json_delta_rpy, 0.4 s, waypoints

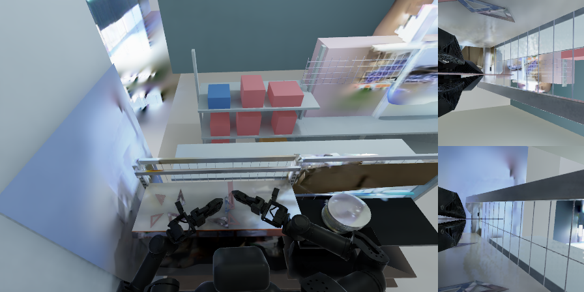R 489 -16 126, 56 83 -7, 2 -10 -100, 2. L 442 45 123, 57 -82 0, 1 0 100, 26. Camera -51 34 1037, 70 2 -72, 0 -100 -3

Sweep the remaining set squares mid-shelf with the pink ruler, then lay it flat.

{"right": {"position": {"x": 5.0, "y": 1.6, "z": -1.2}, "rotation": {"roll": 5.5, "pitch": 1.4, "yaw": -0.9}, "grip": 0.00}, "left": {"position": {"x": 2.2, "y": -3.0, "z": 1.8}, "rotation": {"roll": -0.3, "pitch": -0.1, "yaw": 0.1}, "grip": 0.27}}
